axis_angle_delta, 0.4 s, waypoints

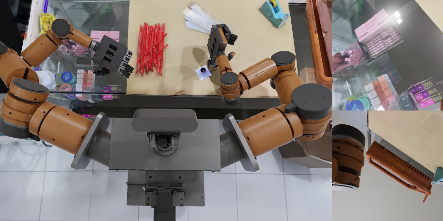R 439 -331 112, 7 -91 -40, -99 0 -17, 48, tips -96 -75 148, -103 -125 154, -77 -140 150, -38 -90 41, -19 -109 35. L 317 256 91, 8 26 -96, 25 -94 -24, 70, tips -94 70 152, -115 139 151, -92 160 150, -37 90 43, -19 109 34. Camera -146 -6 1270, 22 1 -98, 1 -100 0

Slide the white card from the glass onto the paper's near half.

right position: 0.1 -0.1 0.0; rotation: 0.05 0.06 1.00 0.4; gripper: 4.7; thumb: -0.1 0.0 0.0; index: -0.1 -0.1 0.0; middle: 0.0 0.0 0.0; ring: 0.0 -0.1 0.0; little: 0.0 0.0 0.0
left position: 0.0 0.0 0.0; rotation: -0.14 0.60 0.79 0.6; gripper: 7.0; thumb: -0.1 0.0 0.0; index: 0.0 0.0 -0.1; middle: 0.0 0.0 0.0; ring: -0.1 0.1 -0.1; little: 0.0 0.0 0.1
